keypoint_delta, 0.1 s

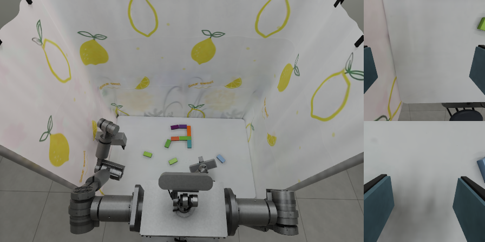R 154 1270 416, 10 91 40, 95 -21 22, 51. L -379 1178 496, 0 100 -1, 100 0 -4, 82. Camera 1360, 2 87 50, 100 -2 0

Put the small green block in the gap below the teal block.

R474511485472495492467518486
